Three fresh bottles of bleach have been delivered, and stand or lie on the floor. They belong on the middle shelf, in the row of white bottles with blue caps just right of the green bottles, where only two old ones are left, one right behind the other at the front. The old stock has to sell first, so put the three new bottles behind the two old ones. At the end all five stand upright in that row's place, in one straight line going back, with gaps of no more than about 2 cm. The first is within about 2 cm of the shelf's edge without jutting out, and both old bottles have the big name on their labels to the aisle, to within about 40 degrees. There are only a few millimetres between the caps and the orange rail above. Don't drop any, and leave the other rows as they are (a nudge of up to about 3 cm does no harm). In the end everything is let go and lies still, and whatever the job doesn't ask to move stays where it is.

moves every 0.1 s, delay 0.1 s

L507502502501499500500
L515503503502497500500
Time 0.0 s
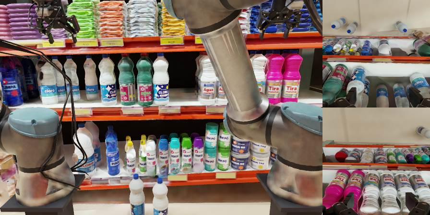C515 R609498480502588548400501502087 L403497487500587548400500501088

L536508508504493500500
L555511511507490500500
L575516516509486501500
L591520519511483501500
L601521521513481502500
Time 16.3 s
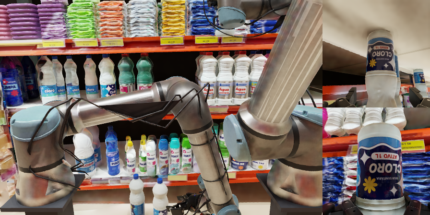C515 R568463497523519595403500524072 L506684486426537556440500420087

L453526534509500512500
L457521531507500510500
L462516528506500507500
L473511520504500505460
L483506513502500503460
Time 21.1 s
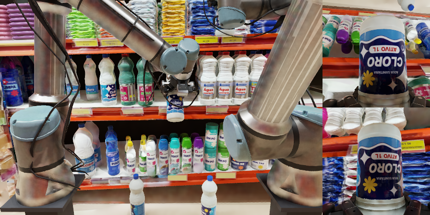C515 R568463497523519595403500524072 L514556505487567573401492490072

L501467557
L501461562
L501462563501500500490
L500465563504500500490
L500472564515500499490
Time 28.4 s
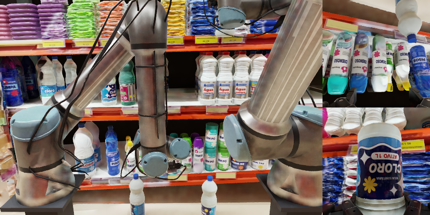C515 R568463497523519595403500524072 L492624496471543586405500468087

L462610471491482496500
L461610473492484496500
L460610475493485496500
L461604487499488499500
L462598499504491502500
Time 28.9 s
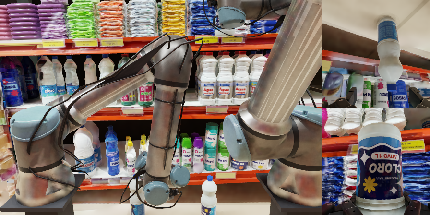C515 R568463497523519595403500524072 L480660488457552574413500450087

L469578507507494504500
L475560513508496505500
L483538511506498504500
L490523508504499503500
L495512504
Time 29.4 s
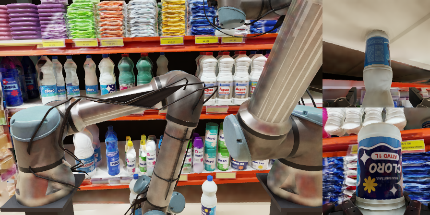C515 R568463497523519595403500524072 L472679490452545575416500446087

L498506502
L499503501
hold
hold
hold
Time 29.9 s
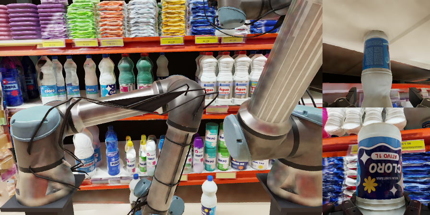C515 R568463497523519595403500524072 L471681490451544575416499446087

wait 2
L498504506503500501500
L496509512505500502500
L490519526510500505500
L484528538513500508500
L479529545514500509500
L475528549513500509500
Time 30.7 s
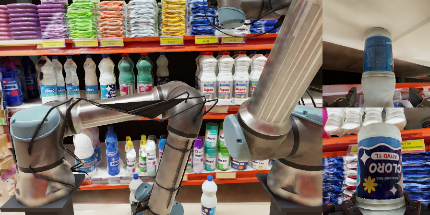C515 R568463497523519595403500524072 L468686497449535579416500445087

L476523544510500507500
L477518538507500505500
L483512526504500503460
L489507516503500502460
L494503509501500501460
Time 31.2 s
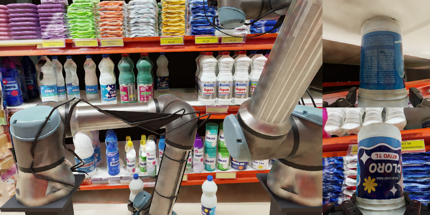C515 R568463497523519595403500524072 L462692509447525581416500445087

L497501504
L500493500500500500460
L502485496500500500460
L507468491499501500460
L514452487499501500460
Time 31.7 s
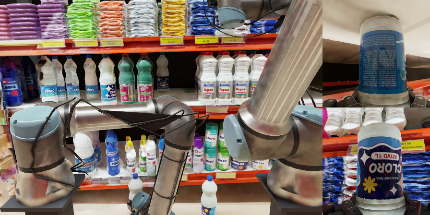C515 R568463497523519595403500524072 L461691509447524581416500445073

L523431482496503499490
L530416478493505498490
L536404476491507498490
L541396475489508497490
L543392476488508497490
